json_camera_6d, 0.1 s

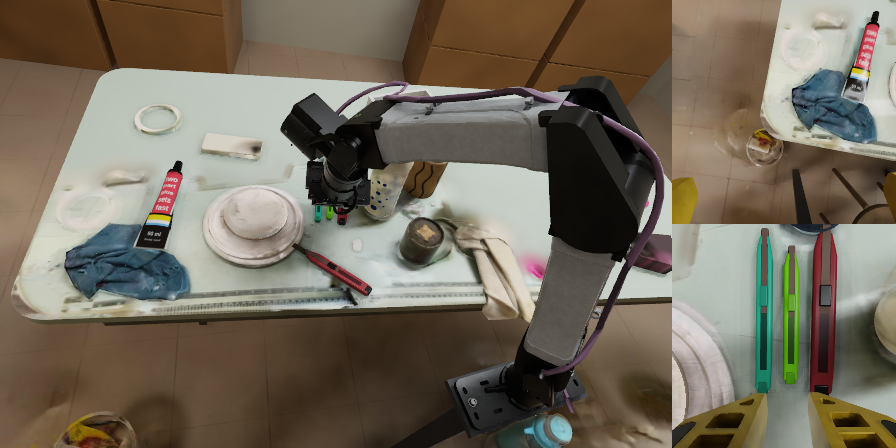R -6 -49 711, -12 18 98, 99 6 11, 21. L -372 -51 336, -28 12 95, 94 -16 29, 94. Camera 609, 13 -59 -79
{"right": {"position": [-0.006, -0.049, 0.711], "rotation": [0.044, -0.982, 0.184, 0.992, 0.065, 0.108], "gripper": 0.021}, "left": {"position": [-0.372, -0.051, 0.336], "rotation": [-0.188, -0.980, 0.068, 0.943, -0.160, 0.293], "gripper": 0.094}}

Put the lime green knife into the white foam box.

{"right": {"position": [-0.003, -0.053, 0.720], "rotation": [0.073, -0.987, 0.142, 0.992, 0.087, 0.090], "gripper": 0.020}, "left": {"position": [-0.372, -0.052, 0.336], "rotation": [-0.187, -0.980, 0.067, 0.943, -0.160, 0.293], "gripper": 0.094}}
